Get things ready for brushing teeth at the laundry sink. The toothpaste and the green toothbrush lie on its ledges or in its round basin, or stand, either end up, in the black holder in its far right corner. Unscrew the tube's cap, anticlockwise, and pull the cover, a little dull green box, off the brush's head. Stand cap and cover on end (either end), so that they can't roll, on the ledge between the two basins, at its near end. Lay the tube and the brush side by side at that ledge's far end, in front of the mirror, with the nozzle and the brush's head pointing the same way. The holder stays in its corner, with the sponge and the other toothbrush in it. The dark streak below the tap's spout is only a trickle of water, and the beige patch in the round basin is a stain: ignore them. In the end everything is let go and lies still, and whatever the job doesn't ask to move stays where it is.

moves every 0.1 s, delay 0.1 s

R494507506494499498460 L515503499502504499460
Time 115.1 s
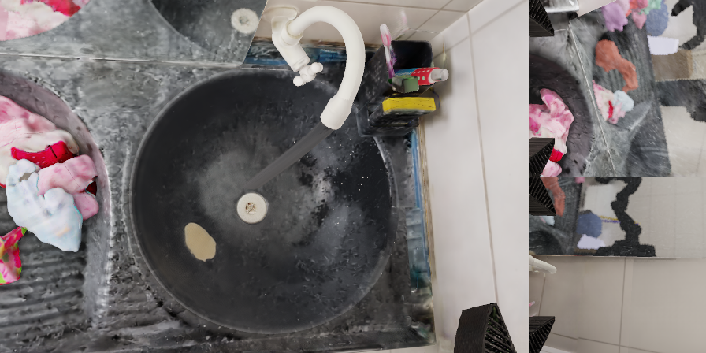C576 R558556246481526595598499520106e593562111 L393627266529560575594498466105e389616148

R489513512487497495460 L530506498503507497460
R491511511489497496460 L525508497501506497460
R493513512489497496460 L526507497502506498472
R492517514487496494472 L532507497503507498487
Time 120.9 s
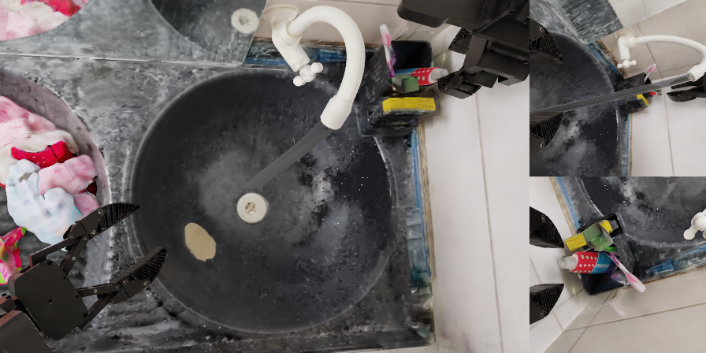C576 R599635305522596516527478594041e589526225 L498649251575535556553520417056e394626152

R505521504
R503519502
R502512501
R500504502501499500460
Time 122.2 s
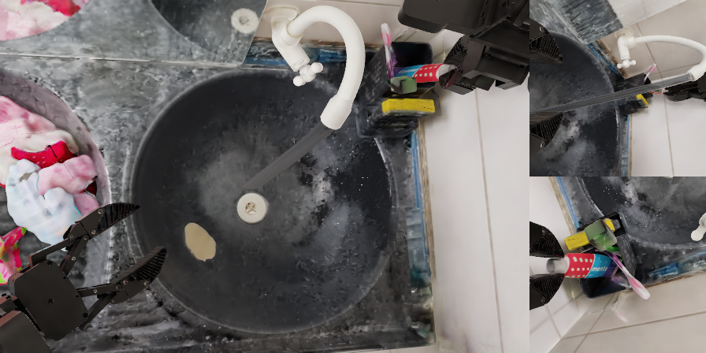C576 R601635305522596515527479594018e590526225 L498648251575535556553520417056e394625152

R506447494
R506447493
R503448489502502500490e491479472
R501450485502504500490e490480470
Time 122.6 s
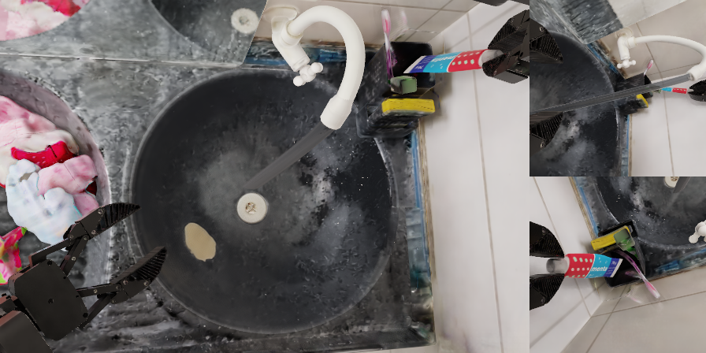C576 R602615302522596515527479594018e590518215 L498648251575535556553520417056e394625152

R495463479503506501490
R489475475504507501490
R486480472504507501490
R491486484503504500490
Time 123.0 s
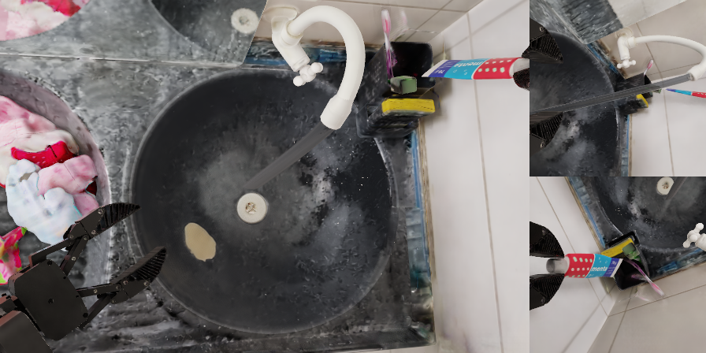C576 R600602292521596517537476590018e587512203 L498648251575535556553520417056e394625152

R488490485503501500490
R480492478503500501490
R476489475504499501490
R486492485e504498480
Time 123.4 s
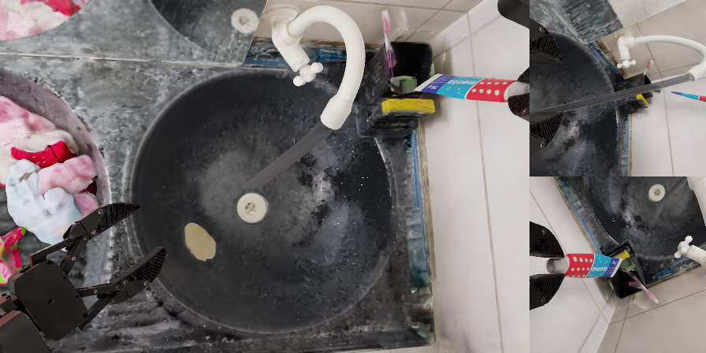C576 R594598283520596520539474588018e586508194 L498648251575535556553520417056e394625152

R483496487502496500490e507500482
R474501483503492500490
R468501480504491500490
R481500487502495500490
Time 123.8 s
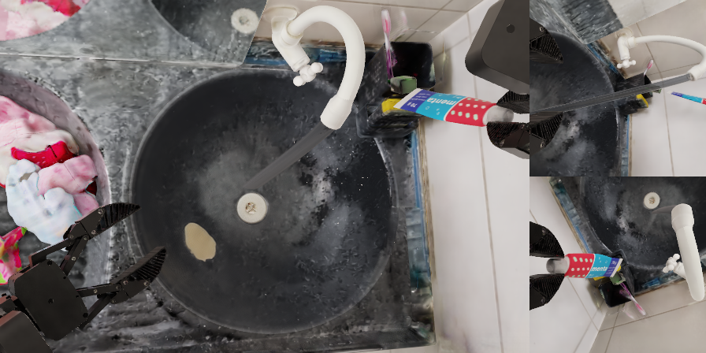C576 R585597276518595525533470589018e588508185 L498648251575535556553520417056e394625152

R481503490502492500490
R473507489503488500490
R471507488502487500490
R472509489502486499490
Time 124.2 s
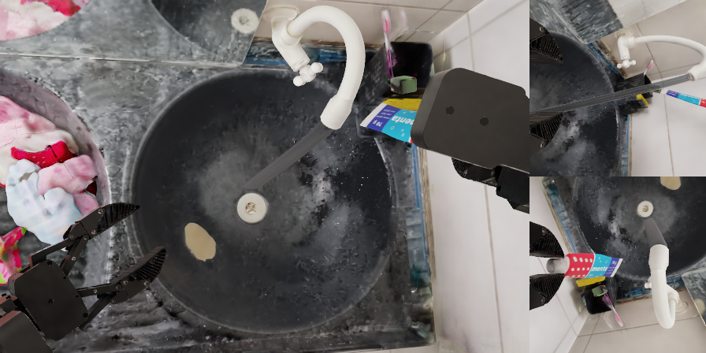C576 R576599271515594530521468592018e589508179 L498648251575535556553520417056e394625152

R469512490502484499490
R476510492501488500490
R477510494502488500490
R472513494502484499490
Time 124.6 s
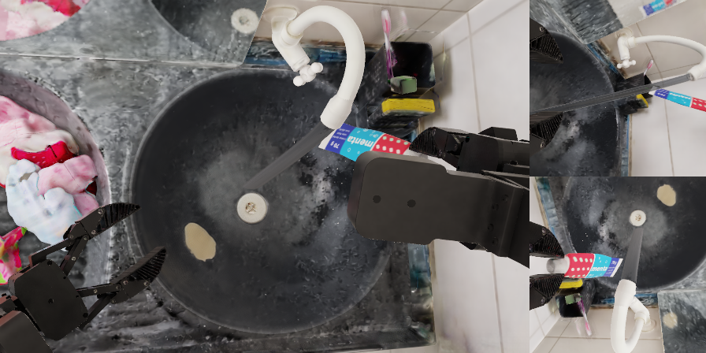C576 R565604267509594534503465594018e591508177 L498648251575535556553520417056e394625152

R479510494501488499490
R479512495501488499490
R472515496502484499490
R481512495500489500490
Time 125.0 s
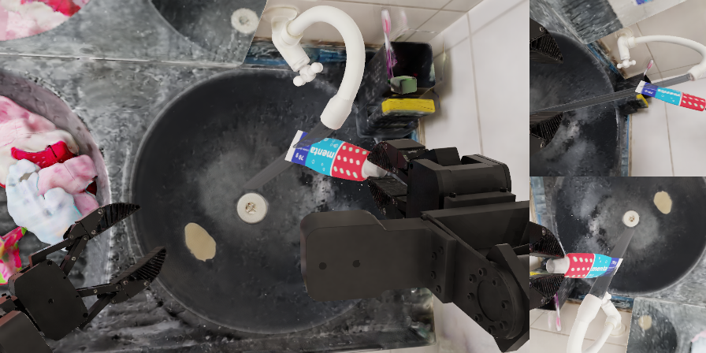C576 R556609265503592538484463591018e592509178 L498648251575535556553520417056e394625152

R482513496500488499490
R474516496501483499490
R469521494500481499490
R470521495500482499490e492498519
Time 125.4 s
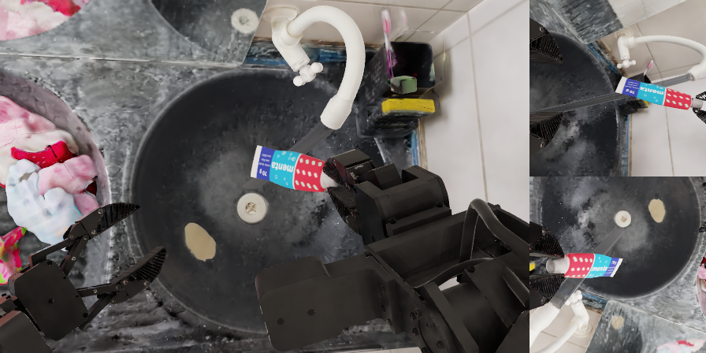C576 R546614263496592540464462585018e593509182 L498648251575535556553520417056e394625152

R471521495500481498490e489497521
R472521496501481497490
R472522496500481498490
R472522496500481498490
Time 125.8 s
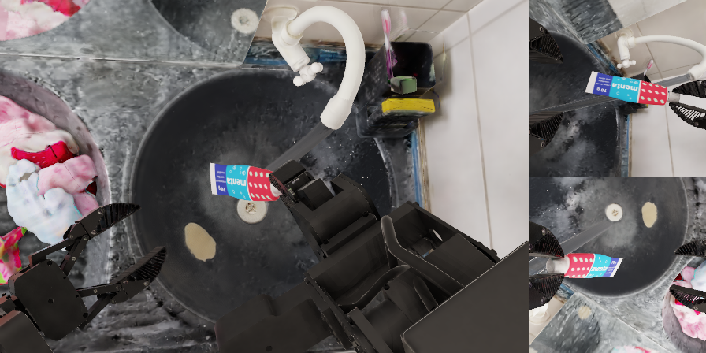C576 R534622262488591539441461571018e589509191 L498648251575535556553520417056e394625152

R484514498500490499490
R486512498500491499490
R482512500501488499490
R483513498500489499490
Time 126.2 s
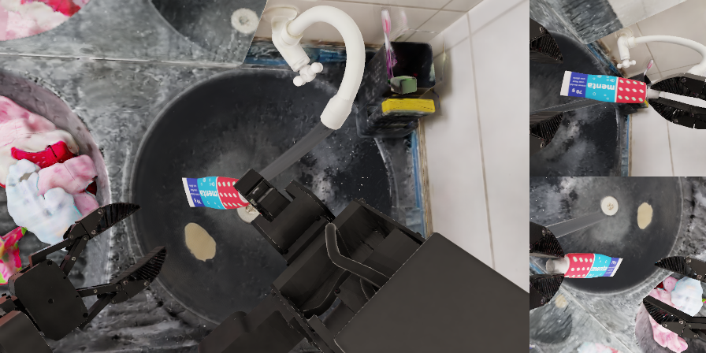C576 R526628261482591537428462558018e585509198 L498648251575535556553520417056e394625152

R490508499499494499490
R492506500500495500490
R491506501501494500490
R491507499500494499490
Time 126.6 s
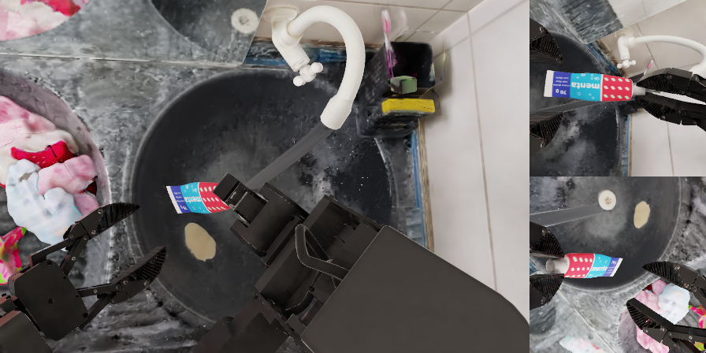C576 R522632260479591536422463550018e583510203 L498648251575535556553520417056e394625152

R492505500500495499490
R493504500500496500490
R493504500500496500490e503505510
R493505500500496500490e504506511
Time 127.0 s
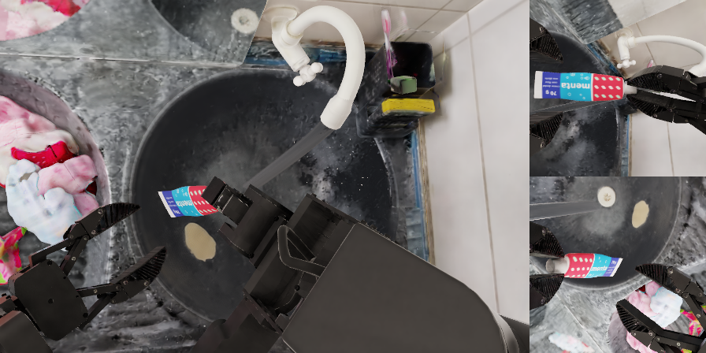C576 R519634260478591534418463544018e581511206 L498648251575535556553520417056e394625152

R494504500500496500490
R497502500
hold
hold
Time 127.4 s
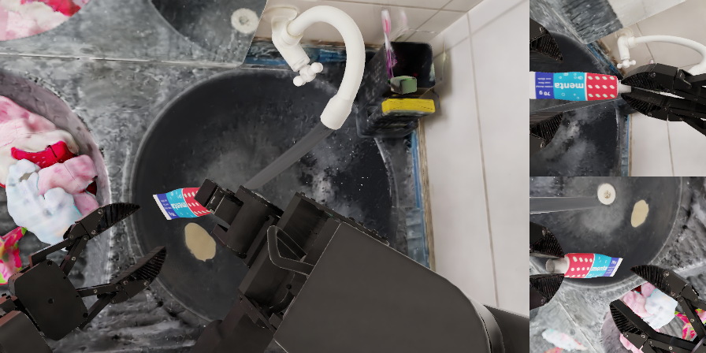C576 R517635260476591533416464541018e581512209 L498648251575535556553520417056e394626153

hold
L512504509502499500500
L523508518504498500500
L520506514
L516505510
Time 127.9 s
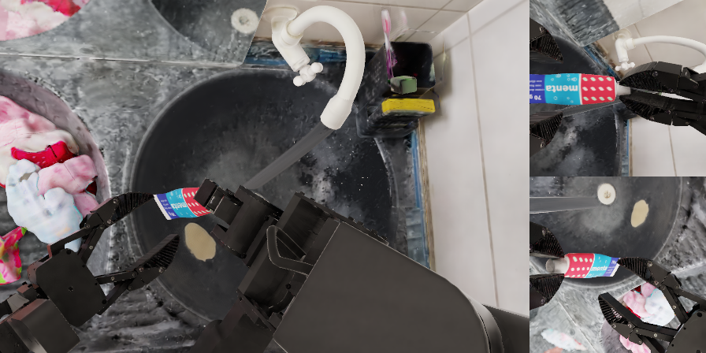C576 R517635260476591533416464540018e581512209 L503650255574533558554523419056e398631157

L515506512
Re506504504 L513505510
Re507504504 L509503506
L504502503500500500460
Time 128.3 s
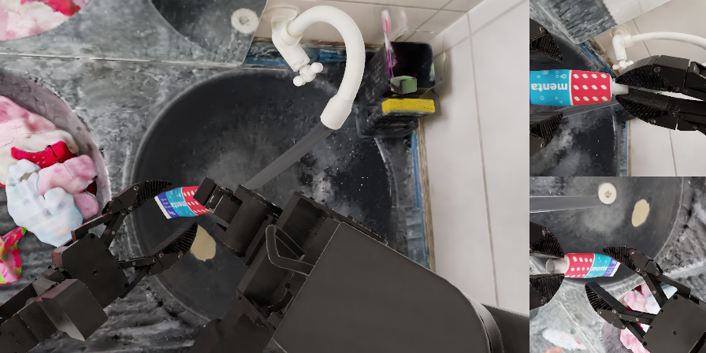C576 R517635260476591533416463540018e582513210 L508652259574533559554523419056e402637162

L502501501500500500460
L501501501500500500460
L499500502500500500466
L499500502500500500466
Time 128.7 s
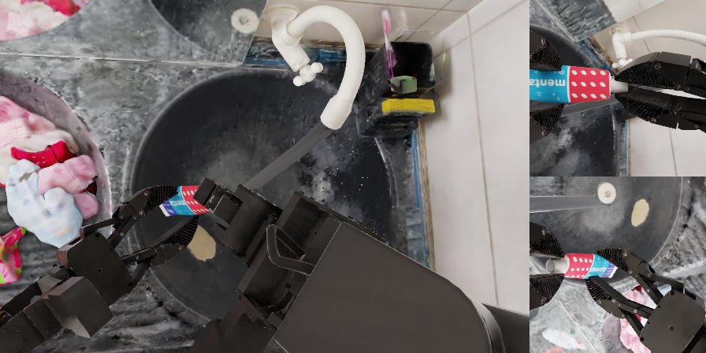C576 R517635260476591533416463540018e583513210 L509653259575533558554522419036e403637163

L499500502501499501466
R500501500502494500490 L500500501497507501490
R499500500505489500490 L500501500493514500490
R498499501507487501490 L498499503494516500490
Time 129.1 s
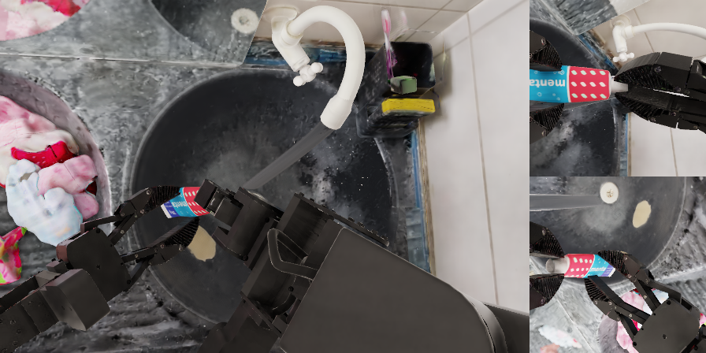C576 R517635260475591534414463534018e584513210 L510653259579535551547519414036e402637166

R499498501507487501490 L498498503494516500490
R499498501506487501490 L499498503493516500490
R499498502506487501490 L499499503493516500490
R499498502506487501490 L499499503493516500490
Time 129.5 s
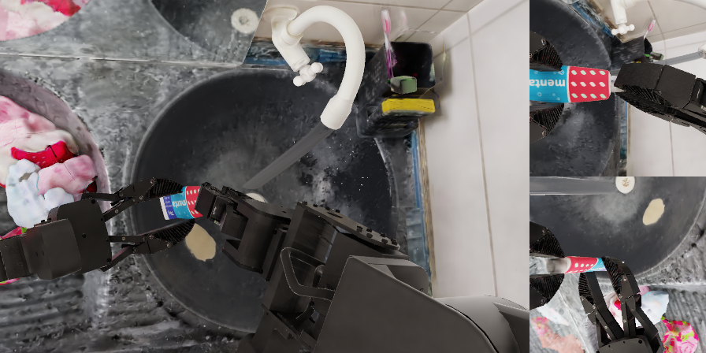C576 R517635260467587536409460512018e586513209 L510653258589539526525508403036e400636177

R500498501506487501490 L500499502493517500490
R500498502507488501490 L500500502493516500490
R500498502507488500490e496497496 L500500502493516500490
R500498502507487500490 L501500502493517500490
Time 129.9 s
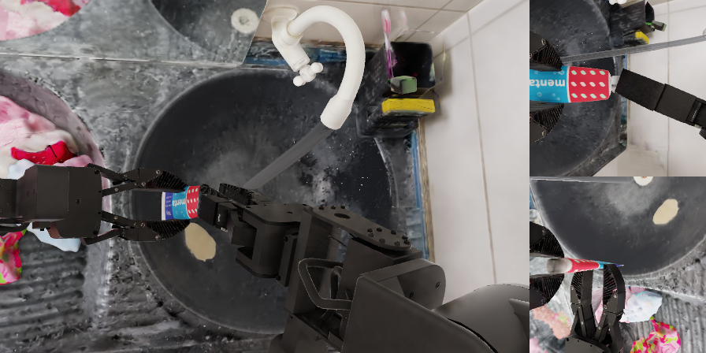C576 R516635260459583537409459490018e587513207 L509653258592539498500497400036e401635190

R500498502507487500490 L502499502493516500490
R500498502506487500490 L501499501492516500490
R499498502506487501490 L501500501492517500490
R500498502506487501490 L502499501493517500490
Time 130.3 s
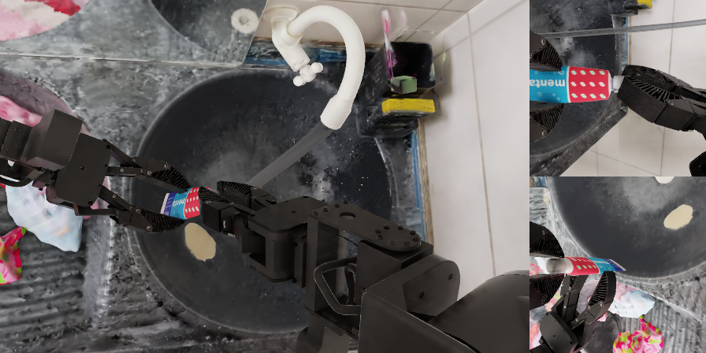C576 R516634260451580535414461468018e586512207 L509653258588537471475485404036e407633204

R500499502507487500490 L502499501493516500490
R501496502504493500490e508502498 L501503502496509500490
R503493501e512501492 L499507501
R503490501 L496509500
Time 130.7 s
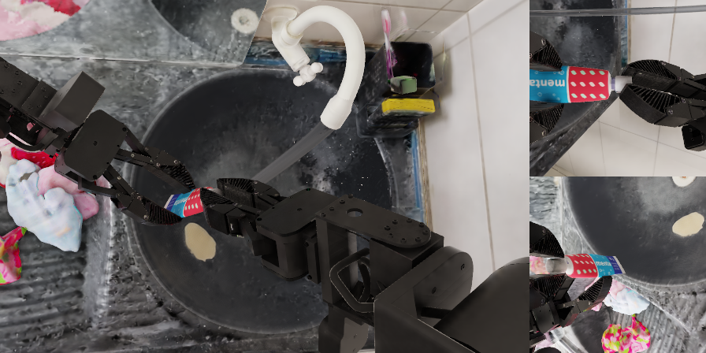C576 R517634260446577533419463454018e587513206 L509654258582534453458479412036e413632214

R503489501 L496510500
R499494498500495498490 L492511509501497505490
R496498494500490496490 L488511517503495511490e489486508
R490507490501486495490 L487505524505493514490e488480513
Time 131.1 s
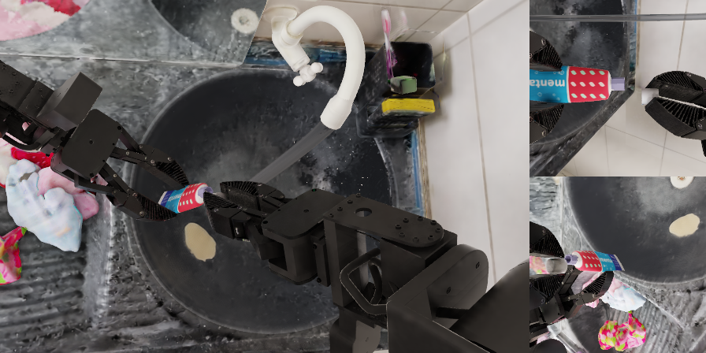C576 R517632258446579530421464450018e587512204 L506658261581539456463477410036e412631214

R486514488501484494490 L488499525507493516490
R484518485500483493490 L489499525508494516490
R484519486500483494490e492509525 L489499525508494516490
R483519486500483494490e496512527 L489501524508494516490
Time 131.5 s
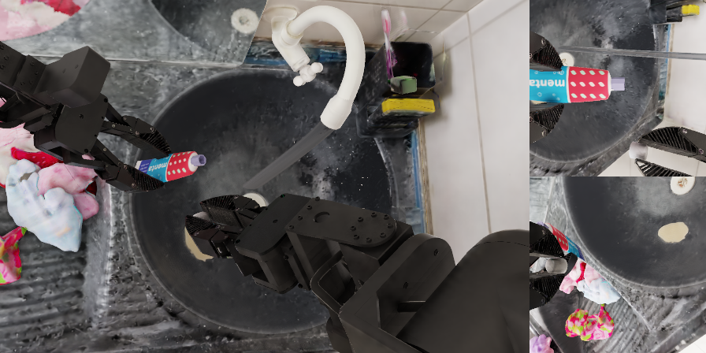C576 R512638252448584518432472432018e580512209 L501660272574560470479478405036e409623220

R481519486501484495490 L490500524509495515490
R481519486502483495490 L490501523509495515490
R482520486502483495490 L490502522510496515490
R482519488503483496490e492516526 L491503521510496515490
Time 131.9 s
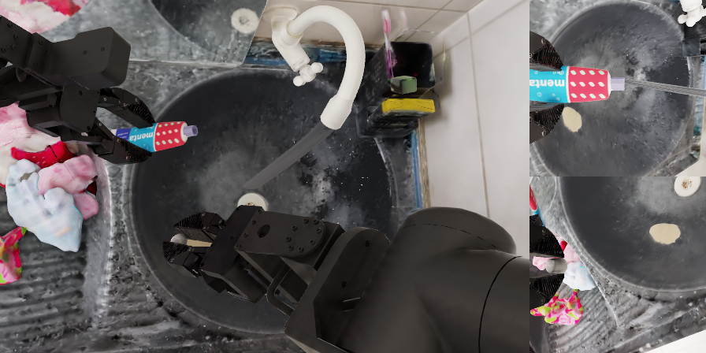C576 R506646246452587508448479417018e575516219 L495661282559579484492486401036e410617226

R482520487504483496490e496519527 L491503521510496516490
R479519486504484497490 L491503520510497515490
R480519486504483496490 L491504520511497515490
R481519487505483497490e484518522 L490506520511497515490
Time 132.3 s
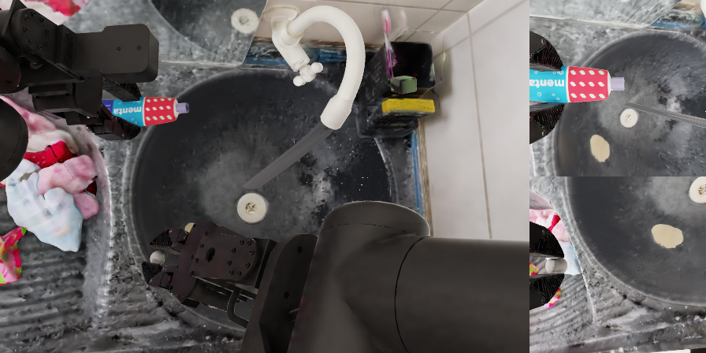C576 R499654240457590502469488406018e569522228 L489663292540592500501500400036e412611231

R481520489506483497490e489522523 L491505518511498515490
R479519486505484498490 L490506518511497515490
R479519487505484499490 L490506518511497515490
R484521490504487499490e485522518 L491509517509498514490
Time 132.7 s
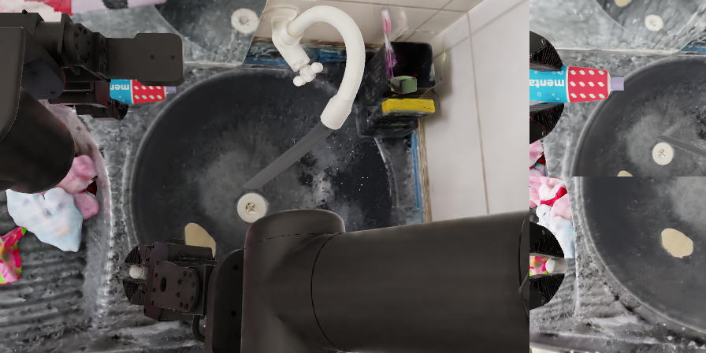C576 R493661236460592501490496401018e561528234 L485665300521597515504514401036e416606236

R488522493504490499490e493526520 L491511516508498513490
R492521495501495500490 L494515510505499508490
R496519497 L498517503502500503490
R499516500e507523514 L498516501501500502490
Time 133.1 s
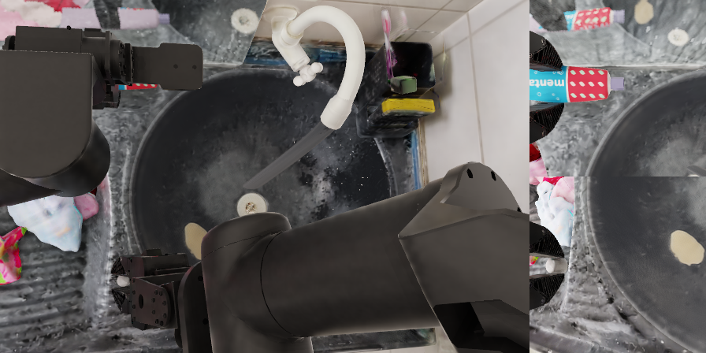C576 R488669232461592500505502400018e556536241 L481668306503596526504526404036e422604239

R500513501e513524514 L500515499
R498509500 L501512499e503512496
R498507500 L501510499e502511496
R499506501e512518508 L502509498
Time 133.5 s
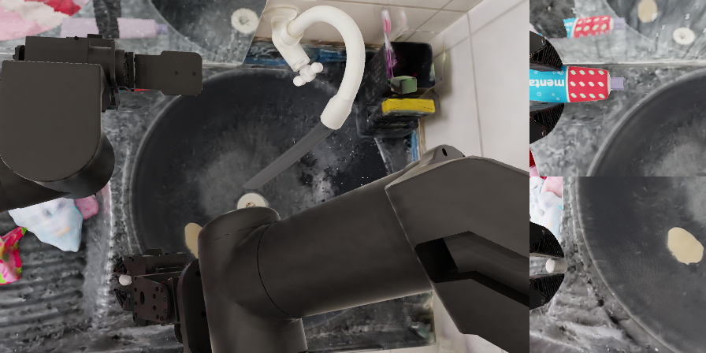C576 R488675232461592499505501400018e559545246 L481674307501596528503528404036e423608238

R499506501e516521509 L501507499
R497504500 L501506499
R497504500 L501506499
R499505502e512518506 L501506499
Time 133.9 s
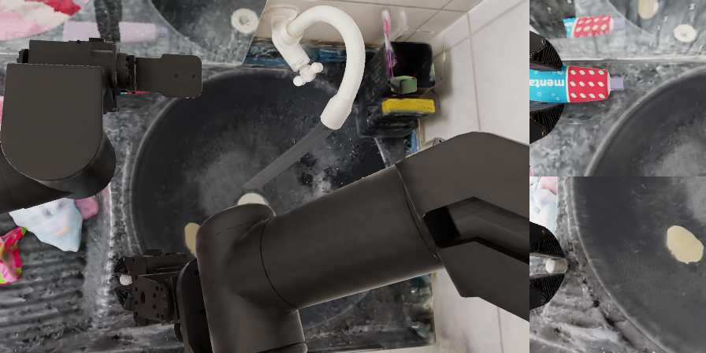C576 R488677232461592499505501400018e563551249 L481677307501596528504527404036e424610238

R499504502e516520506 L501505498
R497501500 L501503498
R496499500 L501502498
R497499500 L501502498
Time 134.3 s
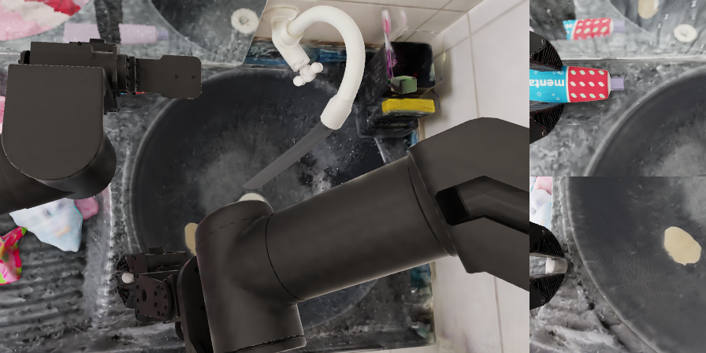C576 R489678232462592500505502400018e566555250 L481677307501596528504528404036e424610237

R497499500 L501502498
L501502498
L501501498
L500501499
hold
R500500500500500500517 L500501499499500500514
R500500500500500500517 L500500500500500500514
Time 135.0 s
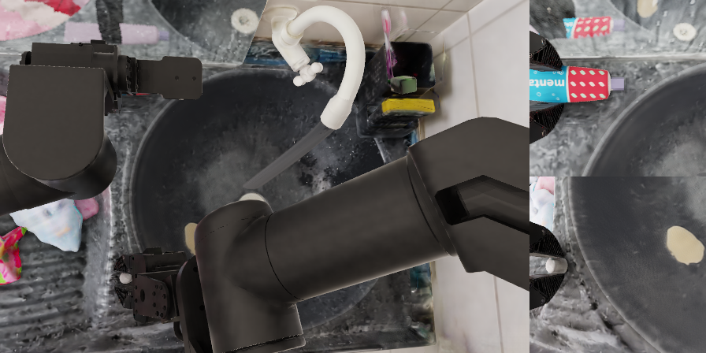C576 R488678232461592499505501400018e566555250 L481678307502596527503527404036e424611237

R500500500500500500514 L500499501500500500512
R500500500500500500506 L500499500500500500505
hold
hold
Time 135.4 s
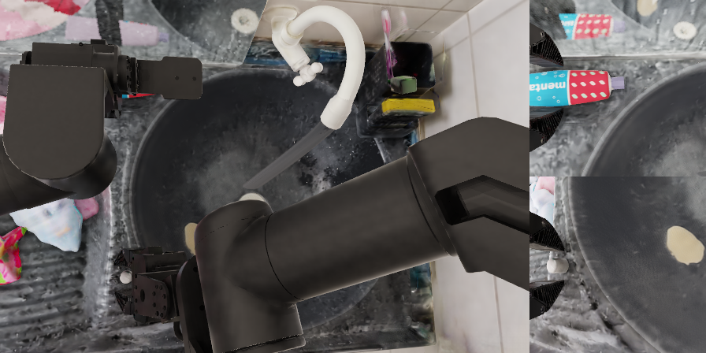C576 R488678232461592499505501400033e566555250 L481678307502596527503527404048e424611237

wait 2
R503480501 L500482499
R506460501 L500464498
R517464509504500496512 L501468495501501496482
R528479513506500493512 L501481489501501492482
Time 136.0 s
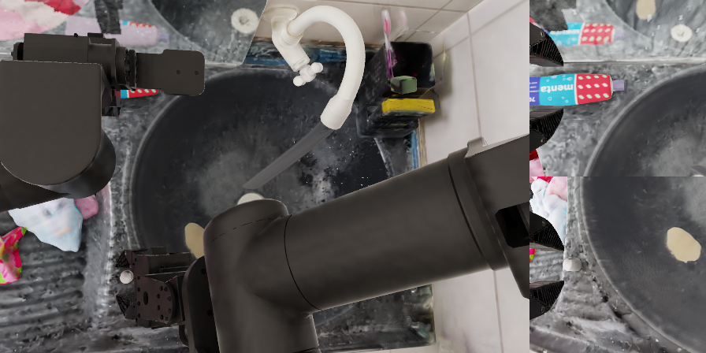C576 R491669233462593499505501400035e570549247 L482670305503596526503526404046e422607238

R526488510505500494509e514487491 L501491488500501493487
R528492510505500494500e514491492 L503495487500501492500
R531494511505500493500 L503497484500502490500
R534495513505501492500 L502498483499502490500
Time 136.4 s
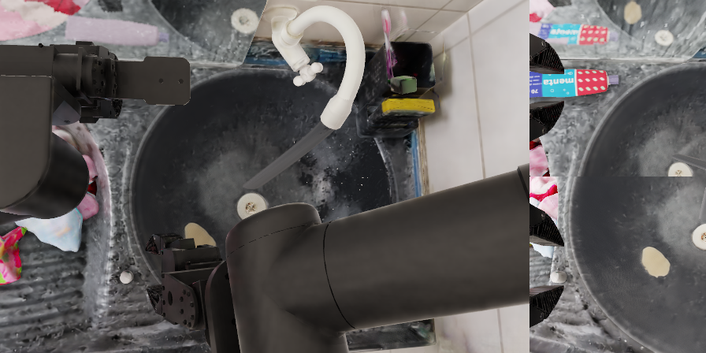C576 R502665237471595506505508400045e575541243 L483666300514595527505527404031e415609234

R534495514506501492500 L503498484500503490500
R535495514506500491500 L504497485500503490500
R535495514505500491500 L502498484500503491500
R535494514505500492500 L503497486501503491500
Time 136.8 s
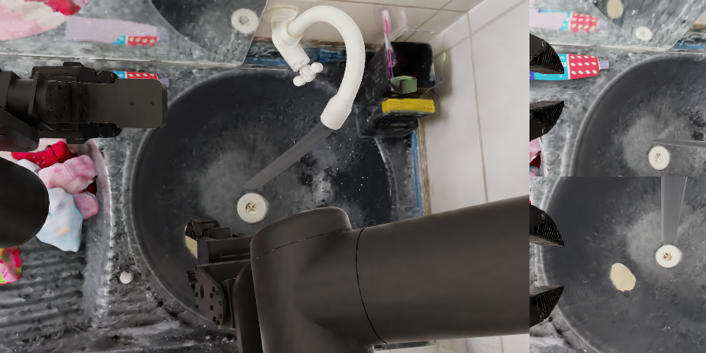C576 R515663243482597514506515401045e577536239 L484664294529592527504527404031e408614226

R535493514505500492500 L503497486500504490500
R534494513505501492500 L502497486500504490500
R534493514505501492500 L501497488501503491500
R534493515506500492500 L502497488500504491500
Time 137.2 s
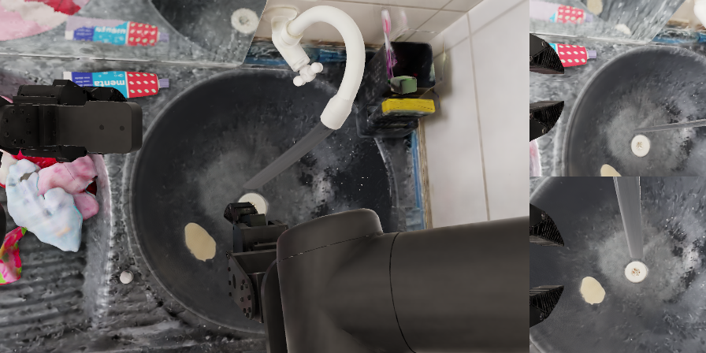C576 R529660249493597521508522403045e580532235 L486663288543587526502528404031e402619217

R533493515505500492500 L502497488500504491500
R534492515505500491500 L501497489501504492500e490510477
R534491516505500491500 L502497489501505492500
R533491516505500492500 L501498489501504492500
